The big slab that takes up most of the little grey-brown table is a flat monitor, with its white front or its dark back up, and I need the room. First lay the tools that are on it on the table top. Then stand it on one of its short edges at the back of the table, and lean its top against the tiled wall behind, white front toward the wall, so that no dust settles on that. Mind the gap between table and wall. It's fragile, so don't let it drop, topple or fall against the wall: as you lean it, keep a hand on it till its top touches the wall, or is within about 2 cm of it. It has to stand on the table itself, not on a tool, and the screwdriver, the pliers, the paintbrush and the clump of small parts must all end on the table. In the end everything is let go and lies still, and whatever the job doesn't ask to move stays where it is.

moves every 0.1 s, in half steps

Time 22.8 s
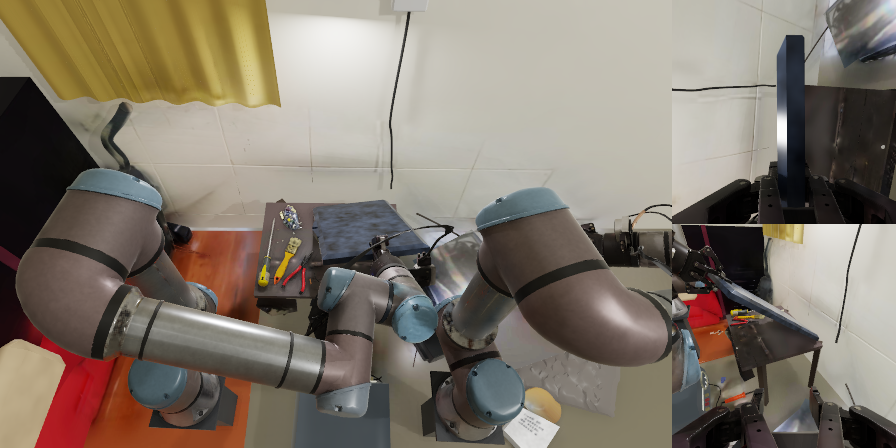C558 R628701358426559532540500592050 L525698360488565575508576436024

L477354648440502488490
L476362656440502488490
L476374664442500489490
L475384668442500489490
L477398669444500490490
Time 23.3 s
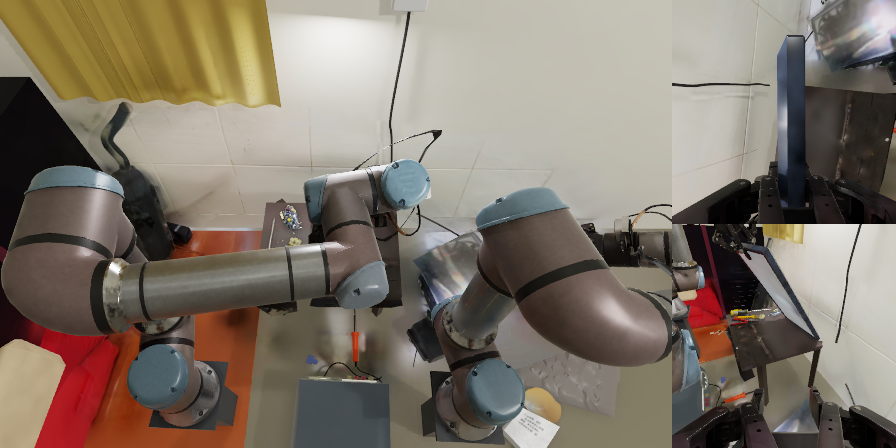C558 R628701358426559532540500592050 L522680381491584554511554417024

L476412666446502489490
L475422661448502491490
L477430655448502491490
L477436640451500490490
L481440628451500490490
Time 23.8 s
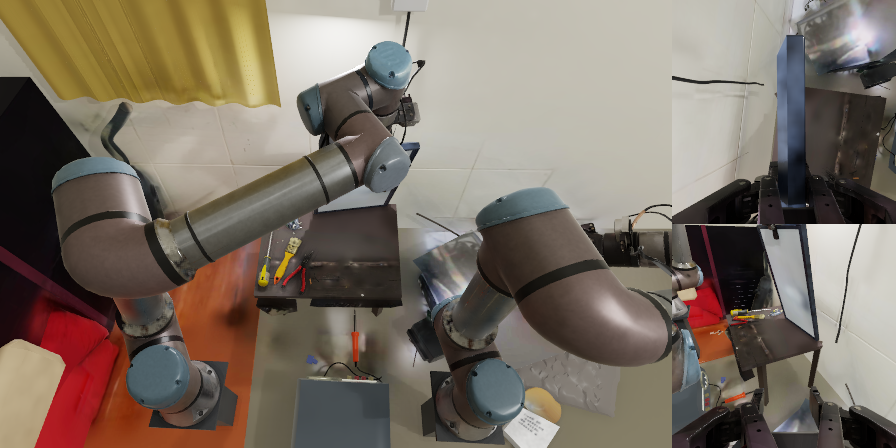C558 R628701358426559532540500592050 L519669405495596528513528405024

L484446603455494491490
L487450581458488490490
L488460555465474490490
L492468536472464491490
L495476521481448492490
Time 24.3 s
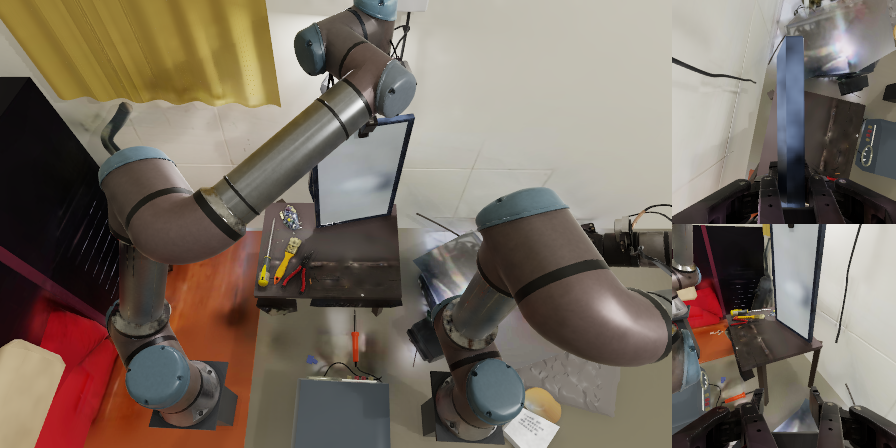C558 R628701358426559532540500592050 L517662418498600505522505403024

L496482512487438494490
L497488508493426495490
L498490503495416497490
L498492503497406498490
L499494502498396499490
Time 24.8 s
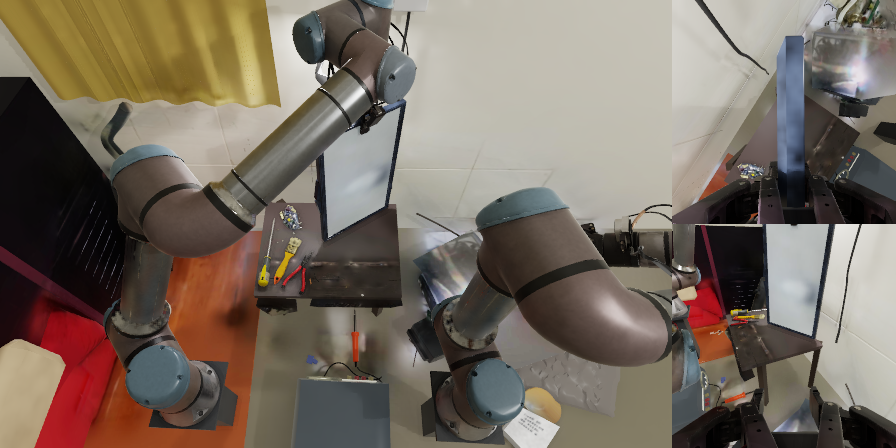C558 R628701358426559532540500592050 L517661419499600500558500418024

L499494502501390498490
L499494502501386498490
L497494505501384498490
L497494508501384498490
L492494511501384498490
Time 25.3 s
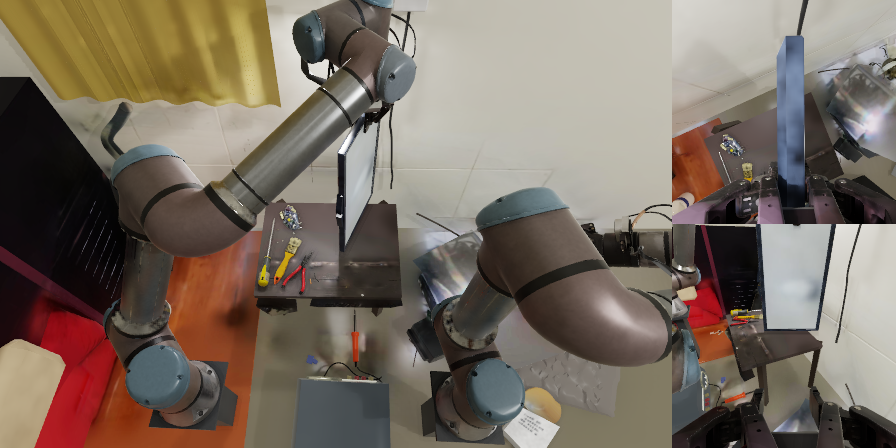C558 R628701358426559532540500592050 L517661419499600499591500459024

L490494518501382498490
R488504514 L488494521501382498490
R476506524502500501500 L486494524501382498490
R449514552502498504500 L484494526501382498490
R428520574504494505500 L483494527500382500490
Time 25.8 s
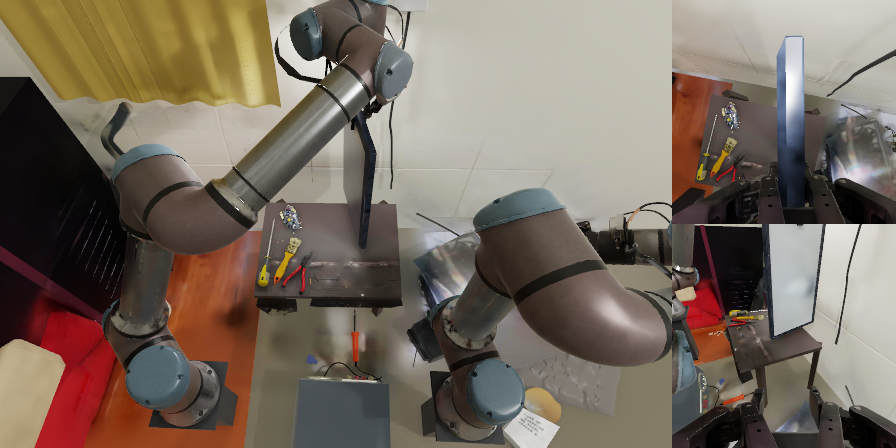C558 R625701361426558532540500592050 L515661422500600499597500525024

R410526593503494507500 L482494529500382500490
R398530607503492507500 L482494529502384501490
R391532614503492510500 L482494529502384501490
R386534618503492510500 L483494527503384500490
R383534618503490510500 L484494526503382500490
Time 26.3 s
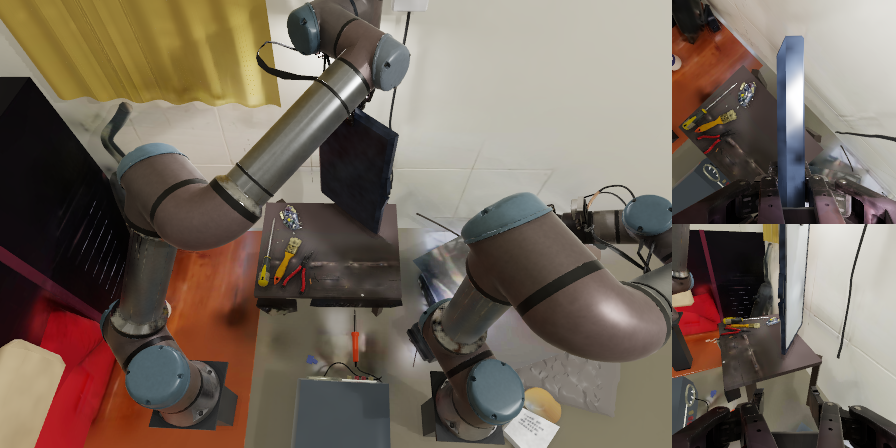C558 R611706377422555530536500593050 L512661427499600499565501576024

R383534618503490510500 L487494522501382498490
R384532617503490510500 L489494519501388498490
R387532616501492508500 L492494514501396498490
R402528598503492507500 L493494510501416498490
R419524580501494506500 L495494507501434498490
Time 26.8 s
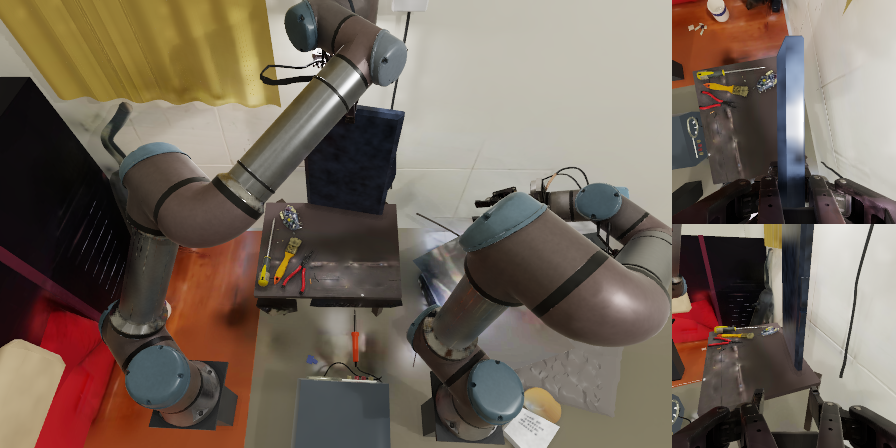C558 R594710394419551527532500595050 L511661429499600500515501599024

R445516554 L498494503501456498490
R465510532 L499494502501474498490
R482506519 L499494502501486498490
R491502509 L499494502501492498490
R497502505 L499494502
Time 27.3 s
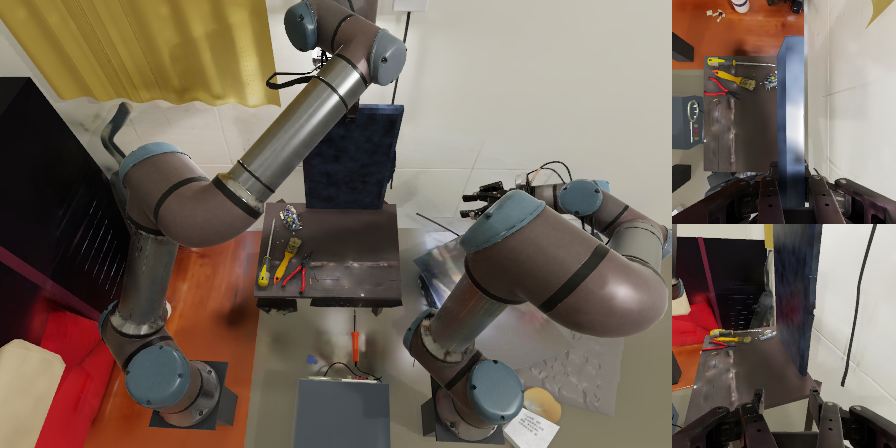C558 R589712399418550526531500595050 L511661429499600500501500600024

L499494502
L499494502
L500494500
L500494500
L500494500
L498494499
L498494499
L498494499
R486500512502496504500 L498508499497502500490
R473500525501494508500 L497522498
R439502552503484519500 L497528498
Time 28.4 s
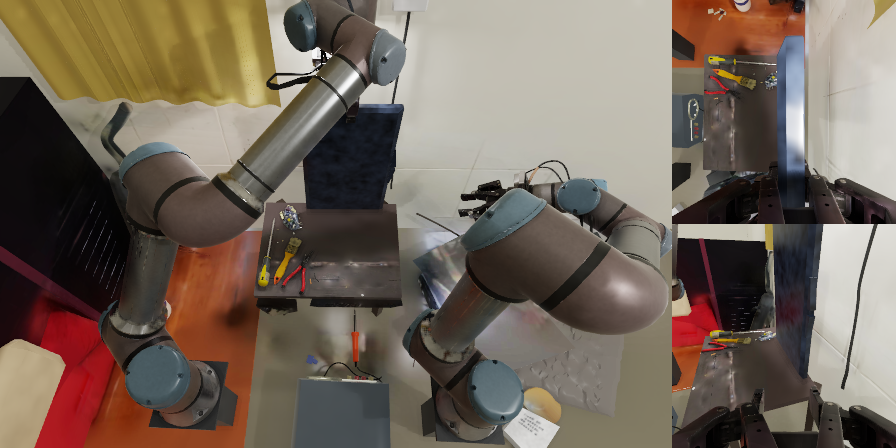C558 R587712401417549526529500596050 L511662430500600499500501600024

R409504578505478531500 L498530499
R379506603506470541500 L498520499
R359506621507464546500 L498510499
R345508631508460552500 L498508499
R337508632508458555500 L501508498
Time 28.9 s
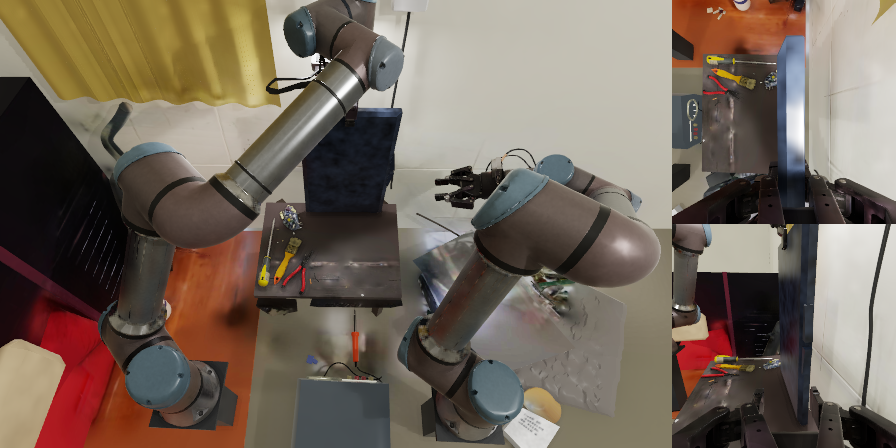C558 R572712414407532515516502599050 L510664430500600499500501600024

R326508613506466543500 L501508498
R319508591505474535500 L501508498
R331508560502484521500 L501508498
R346506536501492513500 L501508498
R373504518501496506500 L501506498497500500514
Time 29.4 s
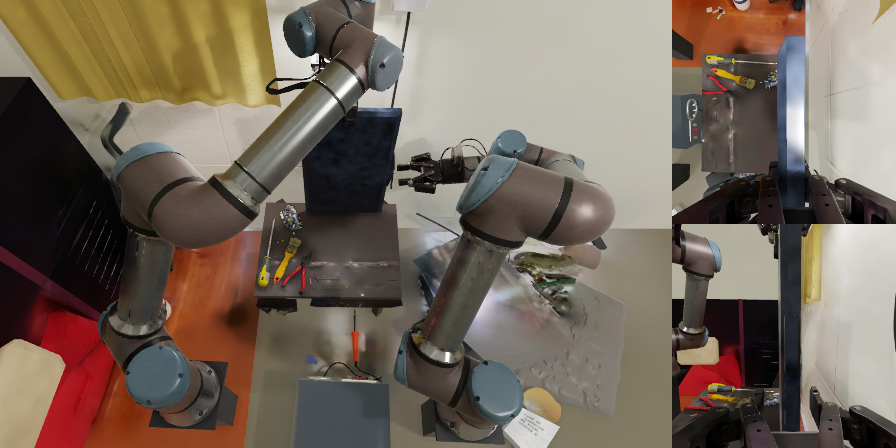C558 R545713429401513501501500600050 L510664430500600499500501600024

R395502507 L501506498497500500508
R428502501 L501504498497500500526
R455500498 L502504497497500500526
R475496497 L497486498499500502523
R490496498 L490468498499500502516
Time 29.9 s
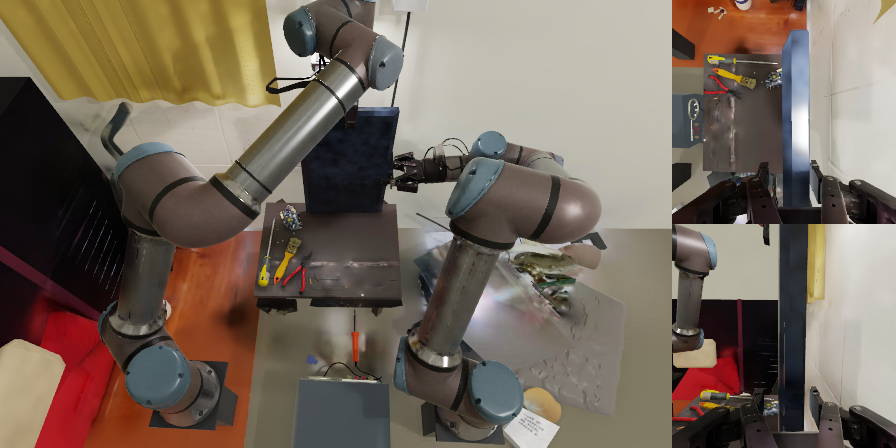C558 R534714429401512500500500600050 L510664429500600498500502600047

R497498498 L480438498501500498505
L470414498505500496500
L457404485514498488500
R504500501 L446402469522498479500
R504500501 L434424434531496473500
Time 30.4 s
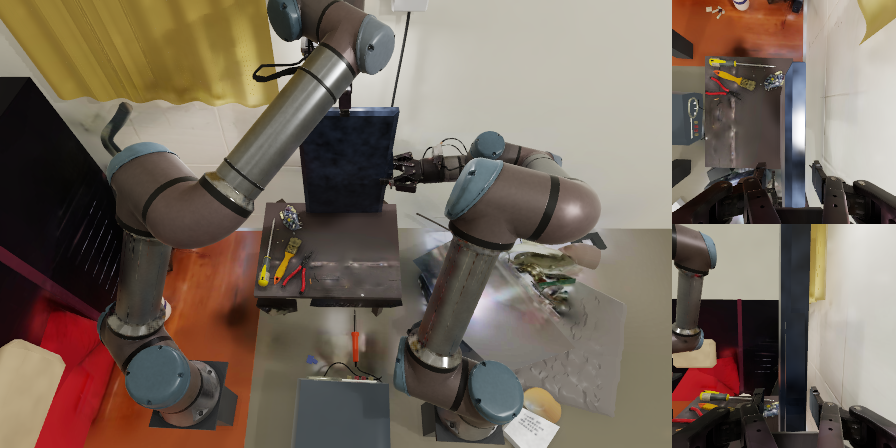C558 R533714429401512500500500600050 L507653429503600502499498600050

R504500501 L427448402535494468500
R504500501 L424476378537494468500
R504500501 L422494360538494466500
R504500501 L421506355538494466500
R504500501 L421510355538494466500
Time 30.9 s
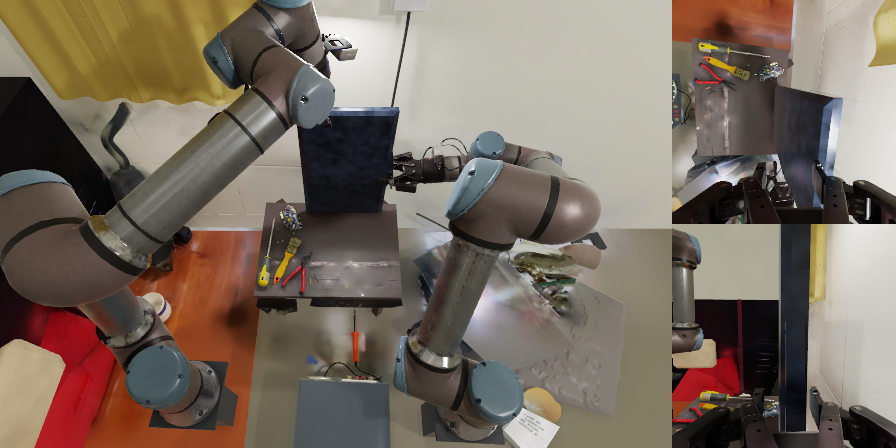C558 R534714429401512500500500600050 L495646411521595523493478597050

R504500501 L433512375532494471500
L446512396526496477500
L462510429516498484500
L477508457510498490500
L487506476506500495500
